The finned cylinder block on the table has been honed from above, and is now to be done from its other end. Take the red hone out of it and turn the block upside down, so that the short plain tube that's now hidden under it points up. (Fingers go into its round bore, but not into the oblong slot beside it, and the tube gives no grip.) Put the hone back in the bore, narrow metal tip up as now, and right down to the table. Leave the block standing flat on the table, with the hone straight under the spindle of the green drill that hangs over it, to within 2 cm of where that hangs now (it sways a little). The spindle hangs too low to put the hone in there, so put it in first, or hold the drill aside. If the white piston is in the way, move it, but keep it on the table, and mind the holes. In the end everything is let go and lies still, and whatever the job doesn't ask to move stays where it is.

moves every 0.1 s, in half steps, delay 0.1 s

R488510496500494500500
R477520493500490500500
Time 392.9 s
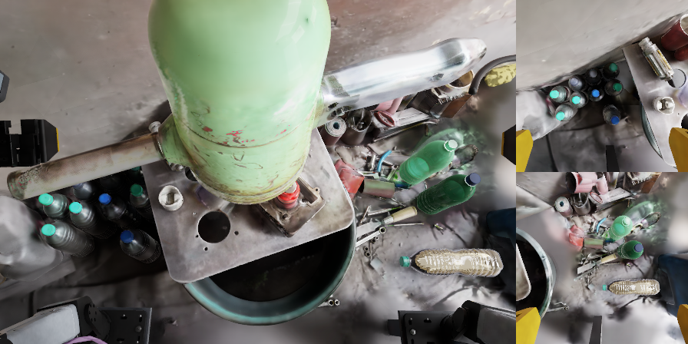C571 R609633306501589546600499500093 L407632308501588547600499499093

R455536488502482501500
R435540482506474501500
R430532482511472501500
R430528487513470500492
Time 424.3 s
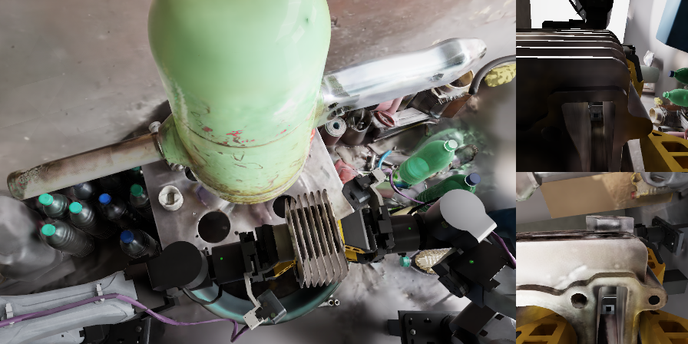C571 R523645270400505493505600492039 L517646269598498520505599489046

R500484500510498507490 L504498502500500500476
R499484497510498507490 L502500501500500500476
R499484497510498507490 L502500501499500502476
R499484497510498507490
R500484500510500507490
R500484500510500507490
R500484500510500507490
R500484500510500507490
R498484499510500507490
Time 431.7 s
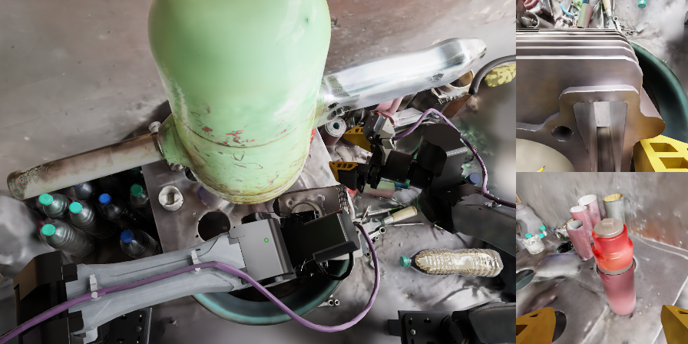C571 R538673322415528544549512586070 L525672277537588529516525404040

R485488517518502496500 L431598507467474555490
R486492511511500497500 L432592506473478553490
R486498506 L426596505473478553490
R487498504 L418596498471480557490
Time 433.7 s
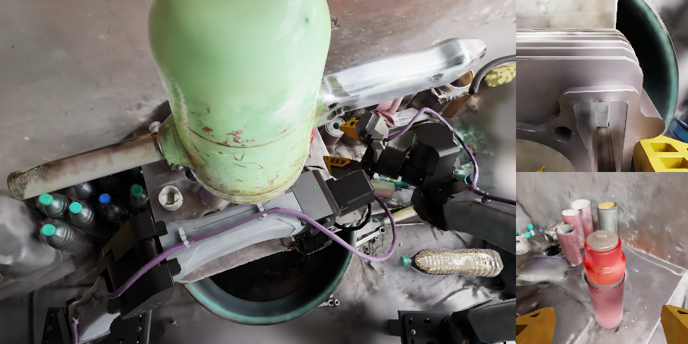C571 R536672325416526548550502586070 L523689283509600504537500407040

L440504476491500527490
L447504480493500523490
L455500482494500520490
L464498486496500516490
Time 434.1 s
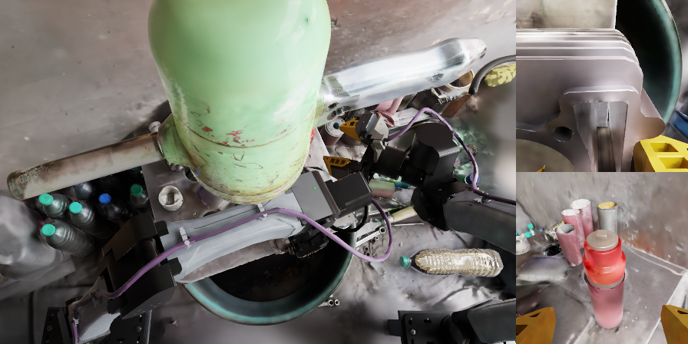C571 R536672325416526548550502586070 L520690282505600502537500407040

L471496490496500512490
L479494494498500508490
L487494495
L492494498
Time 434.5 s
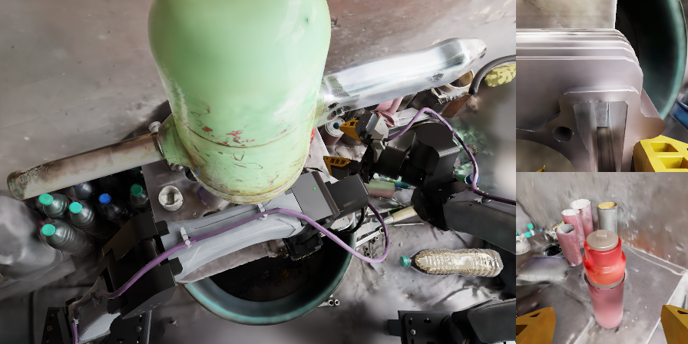C571 R536672325416526548550502586070 L517691280499600500537500407040

L495494497
L498494499
L498494499
L500494500
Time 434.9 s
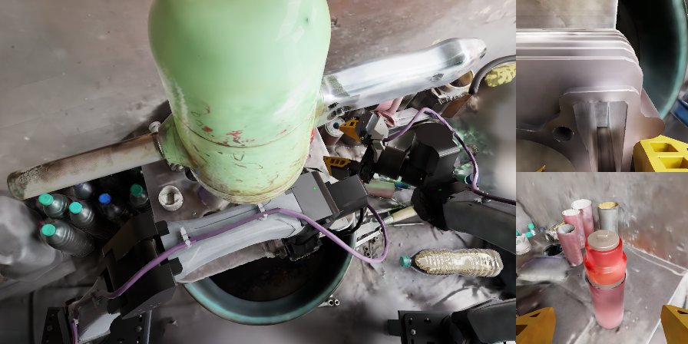C571 R536672325416526548550502587070 L516691280498600499537500407040

L500494500
L500494500
L500494500
L500494500
L500494500
L500494500
L500494500
R494504504 L500498500
R487508507 L500504500
R470516518 L501514498
R452518527 L504524500
R440514539507502504500 L510532503
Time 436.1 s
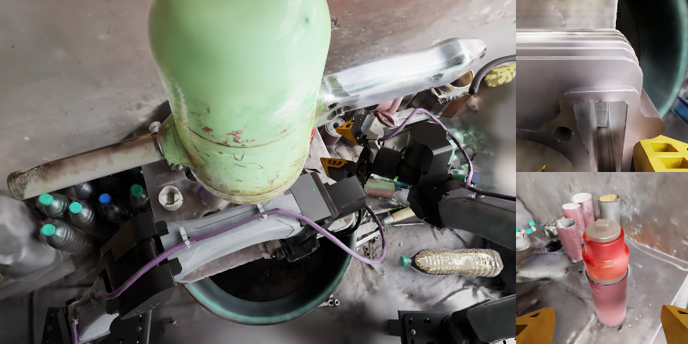C571 R535675325416528546549504587070 L515691280496600499537500407040

R439508545509504505500 L514534507504500493490
R444496548511508505500 L520530510505500491490
R449486546512508504500 L520524508505500491490
R463482537510510503500 L522514509505500491526
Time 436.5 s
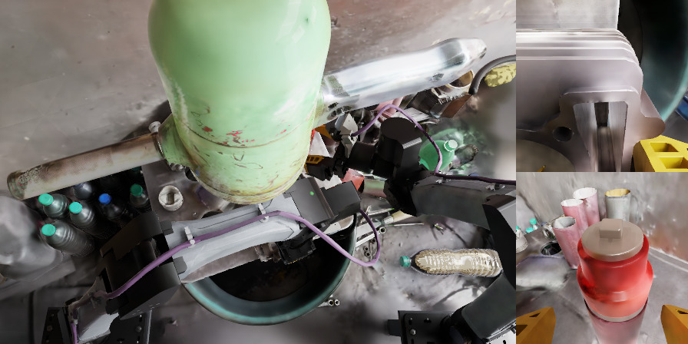C571 R525681330414529543546504589070 L513695279494600498537500407040

R476484530507510504500 L519514507504500493526
R489490521505510503500 L518516505501500494521
R494492517504510502500 L517548493493500501500
R495492513504508502460 L515580488486500509500
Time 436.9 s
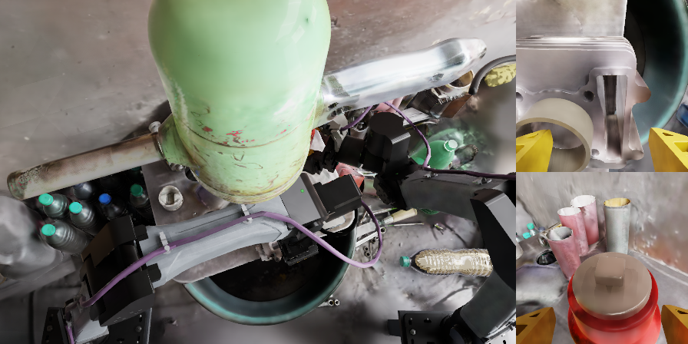C571 R520680333414527543546503589070 L514686282502600506538505407064

R495488513505508503460 L513590484486500511500
R498490513505508503473 L513584484486500511500
R497490510505506503480 L513580484484500510500
R495490509505504503480 L513558484484500510500
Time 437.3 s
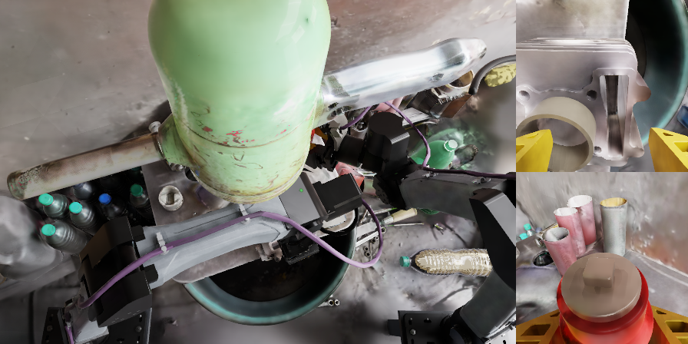C571 R520680334415527545547503588046 L514685282503600507538505408064

R496490507506504501480 L514538482484500510500
R497490505 L508526480488496505500
R497490505 L500528473489494503500
R499472502504498502490 L491538464496492495500
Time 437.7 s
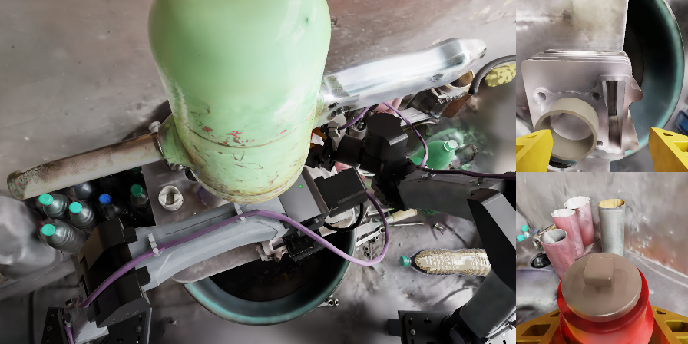C571 R520680334415527546549503587046 L517680283507599509538506408064

R500456500501496503490 L491550460500490487500
R497428492499492502490 L499564463504488479500
R497400483498490504490 L519566476508486471500
R498390479500490504490 L533570488507488474500
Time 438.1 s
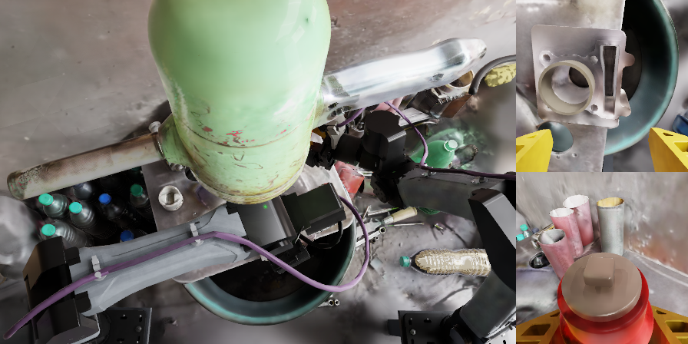C571 R519680335416528546549504587046 L510674278514598515543508410064

R493366465504486509490 L536568491507488472500
R485342459511482514490 L533566492508488471500
R482342466518482518490 L529570492504492479500
R480344478525484522490 L537566494499496488500
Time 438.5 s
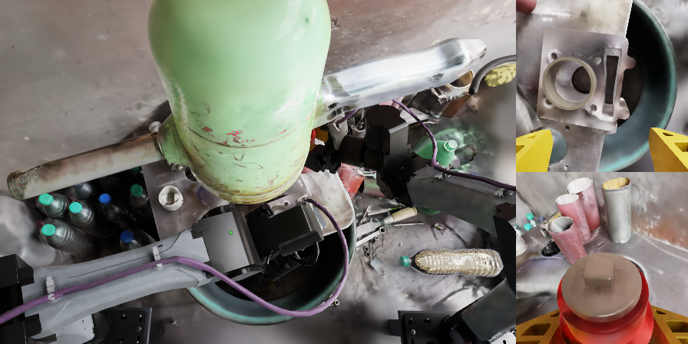C571 R521679330418540541549512586046 L507673276528592526551509414064

R480356490529484526490 L546566499496498494500
R482354486527484525490 L535574493496500495500
R482356486527484525490 L528578490494500499500
R481354488529484526490 L524578488490502502500
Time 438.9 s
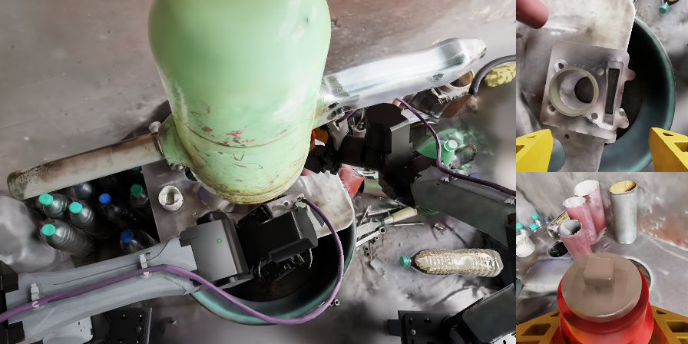C571 R520677328418542539548514586046 L509672277534589531554509416064

R480352490531484527490 L528572490489502503500
R480352492533484528490 L529574488489504503500
R480350492533484528490 L528576490488504505500
R479350494533484528490 L528576490490504506500
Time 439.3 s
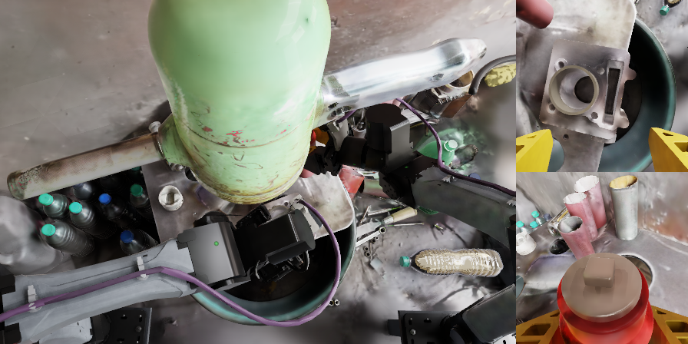C571 R521677328418543539549515586046 L509672277535588532555509417064

R481358493534484526490 L526572489490504506500
R480366469527482523490 L514566487497500496500
R479386444516482517490 L500556487505496487500
R482420439505484512490 L492536489509494482500
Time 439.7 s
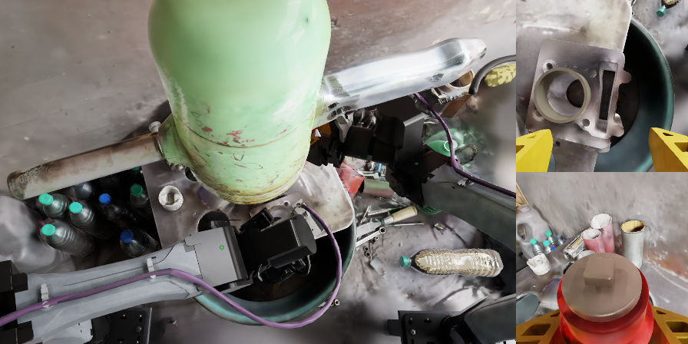C571 R518663327413532538543510589046 L510676276536588532554507416064

R479452426496484507490 L494494499517490471500
R482480421488486501490 L501468512524486458500
R489500429486490497490 L497472514524484463500
R491516421484490496490 L488482514525482465500
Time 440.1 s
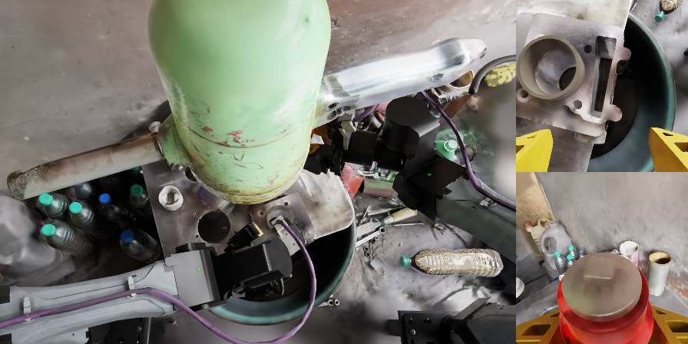C571 R513647316407523530533508594046 L505682272544582536557505418064

R495532423484490496490 L490484515524482467500
R495548426480492494490 L486486515523484469500
R500550448483496494490 L497480519517486475500
R500550460484496492490 L499478520517486475500
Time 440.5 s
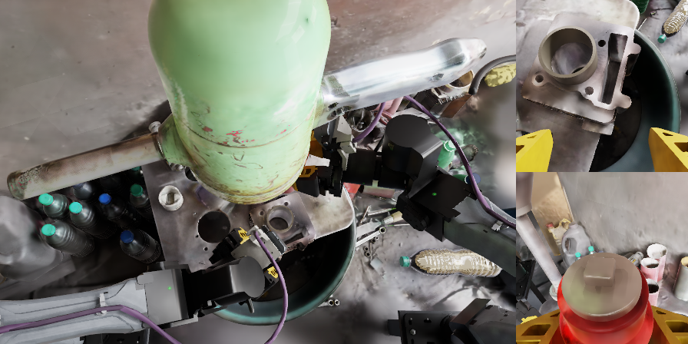C571 R510645304405522522525512596046 L500682272552572546562505422064

R503548468488498494490 L496482516516488477500
R503546468489498495490 L489490512517488480500
R503546468489498495490 L491488513515490480500
R503540472493498496490 L497484514514490482500
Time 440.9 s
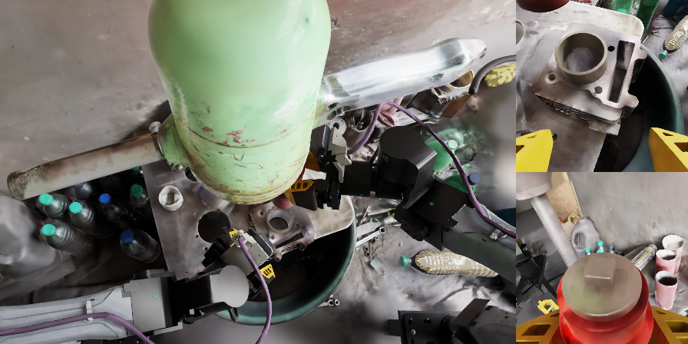C571 R509648299405524518522516596046 L498681272557564552565503424064

R505532478495498497490 L497484514513490484500
R506528483 L501486512511492488500
R506526485 L496488512511492488500
R504528484496500498490 L492490512511490488500
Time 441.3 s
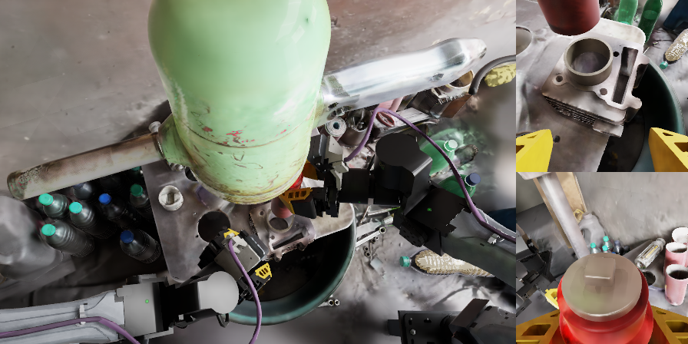C571 R509650296404525516521518596046 L497680272560558555567502426064

R504530484 L488492510512490486500
R504528488 L495490511510492489500
R506524492 L501490512506492492500
R506520496 L505488512505494494500
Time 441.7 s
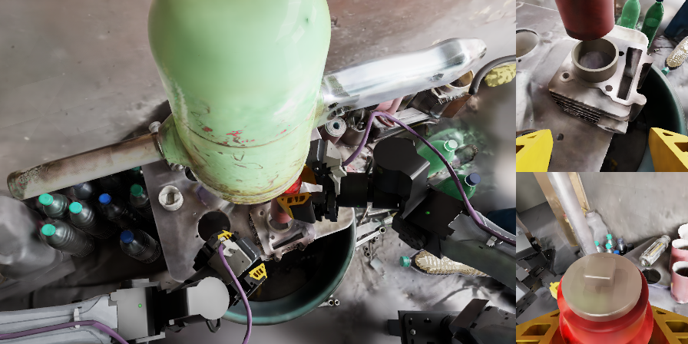C571 R508651295404526514519520596046 L495681272561554558568501427064

R508520497 L503490511505494496500
R506520496 L503492511505494496500
R506520496 L502494510504494497500
R505518498 L503496508
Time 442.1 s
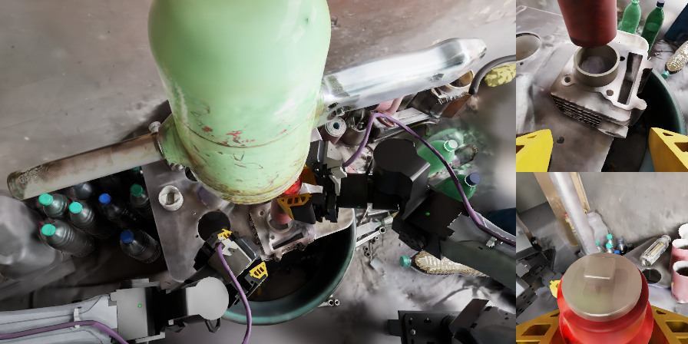C571 R508652294404525514519520596046 L495680273561552559569501428064

R504512502 L502500505
R503504504
R502500505
R502500505 L502504501
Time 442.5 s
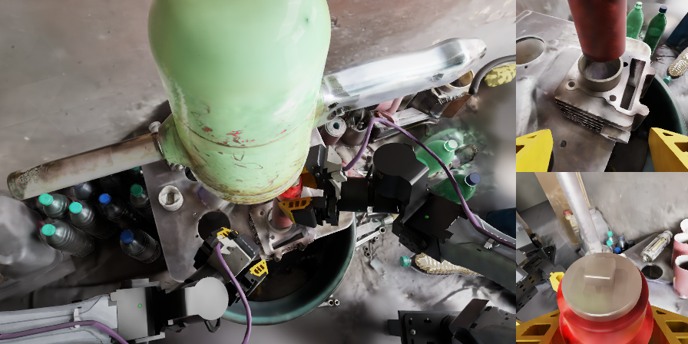C571 R509654293404526514519520596046 L495679274561551561570501429064

R502502505 L503504499
R501502503
hold
hold
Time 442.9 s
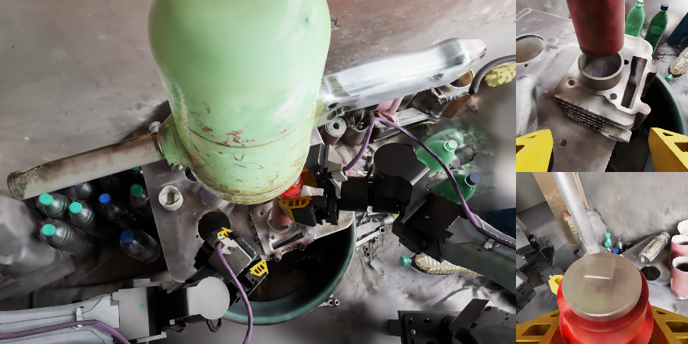C571 R509653294405526515520520596046 L495680274560552561571501429064

L503496499
hold
R501504498499498502490
R500508500
R498514499496500503490
R496516500
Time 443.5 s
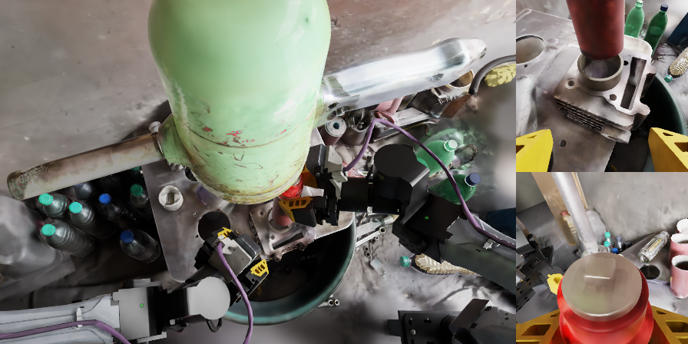C571 R509654294405526515521520596046 L495679274560551561571501429064

R493522501495500502490
R490526502495500502490
R489530503495500502490
R491536504494500499490
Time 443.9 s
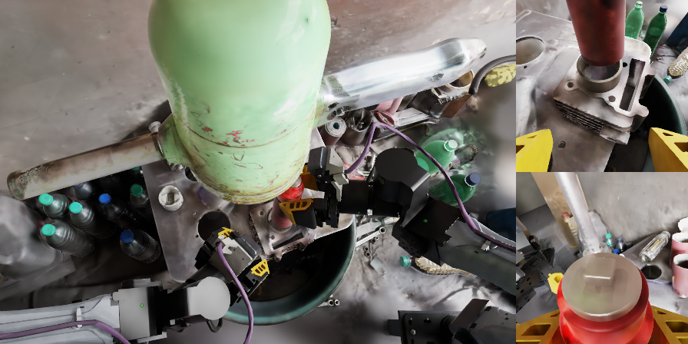C571 R509655293404524516521521596046 L496679274561551561571501429064

R492542507494500499490
R492546507493500496490
R492548507493500496490
R492546507496500495490
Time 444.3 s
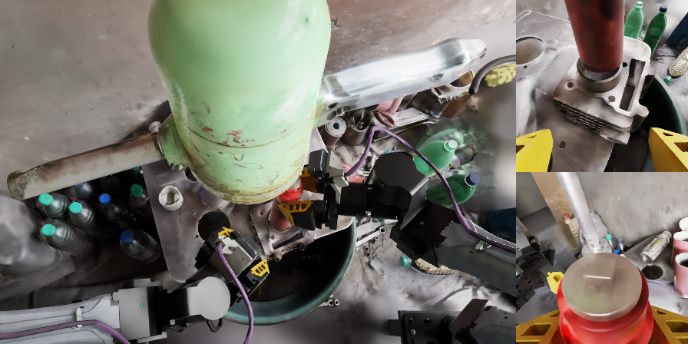C571 R509657293404522516521522595046 L496679274561551561571501429064

R492542507
R492538507
R494534508
R495532511
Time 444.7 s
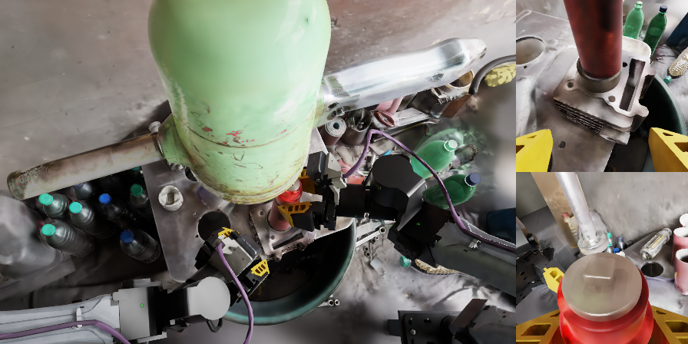C571 R509659293404522516521522595046 L496679274561551561571501429064

R495534513496500495490
R496536516496498495490
R498536517494498495490
R496534516496498495490
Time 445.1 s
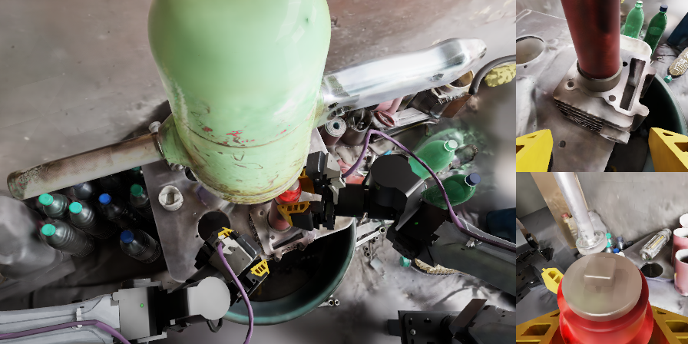C571 R509660294404522516521522595046 L496679274560551561571501429064

R497530514496498495490
R497530514
R497532514
R498534513
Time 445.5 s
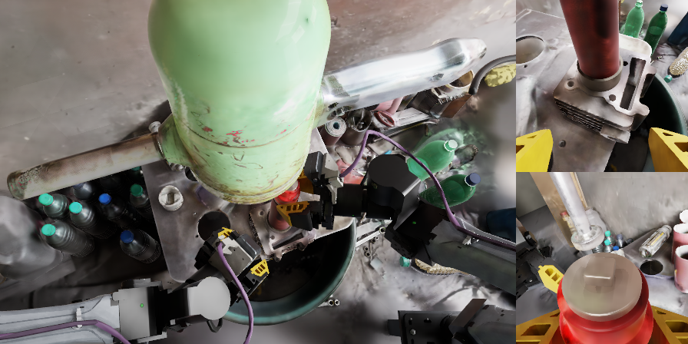C571 R509661294404523516521522595046 L495679274560552561571501429064

R496534507502498496490
R497534501506498496490
R497536496512498495490
R496538494516498490490
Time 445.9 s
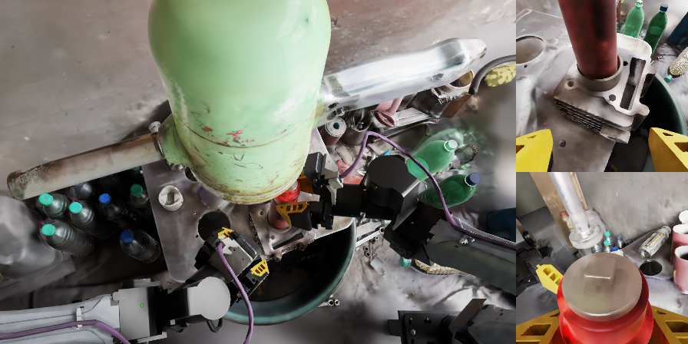C571 R509662294404522516521521596046 L495679274560552561571501429064

R493536492519500489490
R492532489521500490490
R494526495517500493490
R496522498516500495490
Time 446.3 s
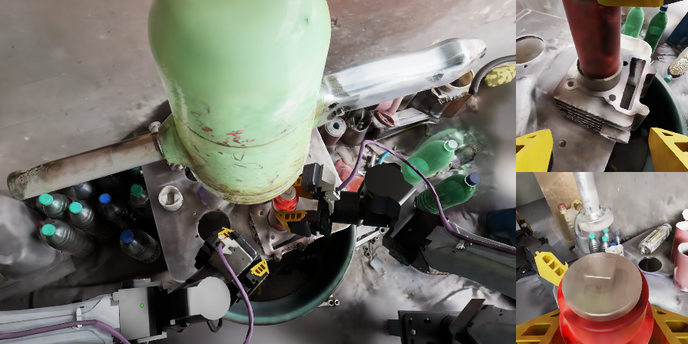C571 R508665292404524517521514597046 L495679274560552561571501429064

R496520498515500497490
R496520498513500497490
R496520498511500497490
R496516503508500497490
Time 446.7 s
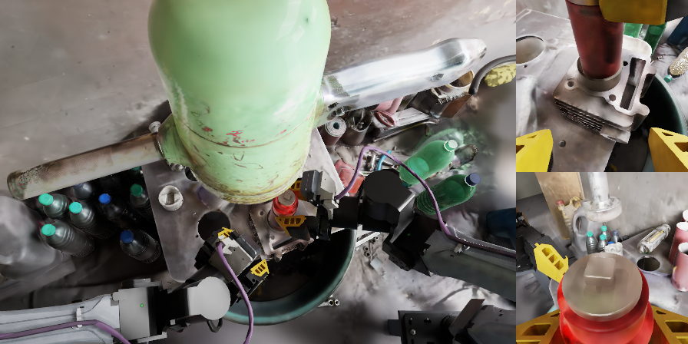C571 R508667290405524518521509597046 L495679274560552561571501429064

R495516504508500497490
R495514504506500496490
R495514504506500496490
R497516505
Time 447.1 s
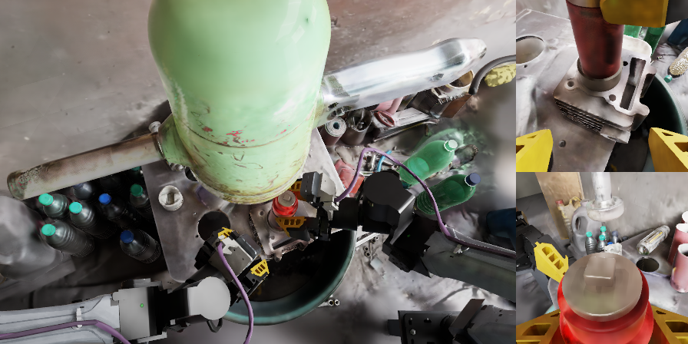C571 R508667290405524518521508598046 L495679274560552561571501429064

R497516505
R497516505
R500514504
R500508504
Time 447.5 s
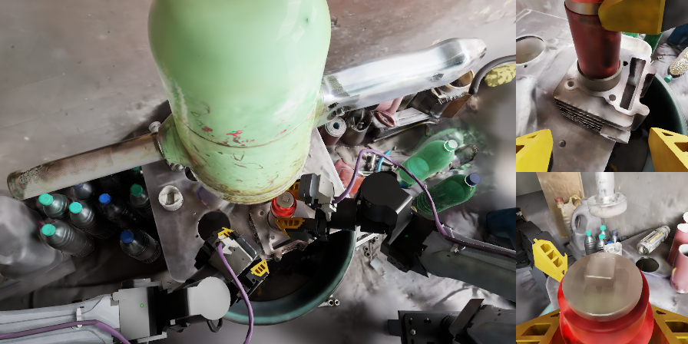C571 R508668290405525518520506598046 L495679274560552561571501429064

R501502503
R501500503
hold
R501500503
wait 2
R501504503 L490496497503500499500
R500510500 L480492494
R500522500 L455480488505500494500
R501532498 L429472486508500493500
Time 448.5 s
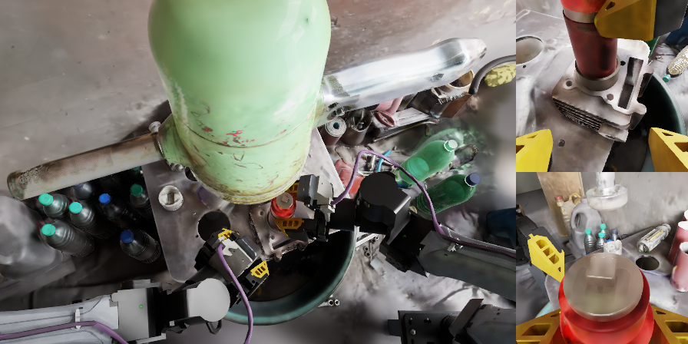C571 R507669290405525518520505598045 L495678273561551560570501428064

R500536496 L407472488510498494500
R500536496 L401480492510496498500
R497522496 L422502498508496506500
R499516497 L421508500508496511500
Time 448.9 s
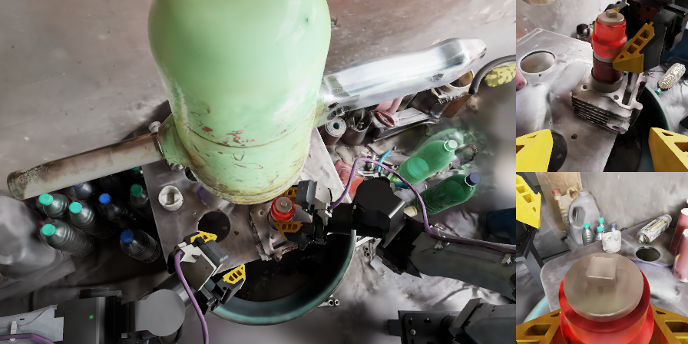C571 R508675290405526519521505598045 L486669270567542561569495428064

R497516496 L418510503509498514500
R497512496 L428516501508498515500
R495512497 L430508505510498512500
R489506499498500504490 L435514505511498514500
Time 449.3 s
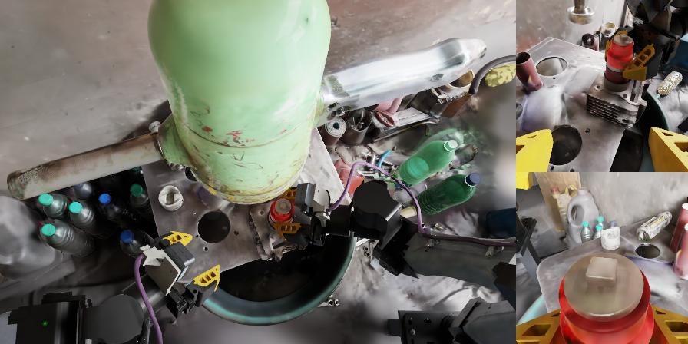C571 R507678290405526519521504598045 L476663269569536563569493428064

R478500504 L444518507508498515500
R467498508498500508490 L460518509506498514500
R458492512498500508490 L476522508506498514500
R449492516497500510490 L487524504503500515500
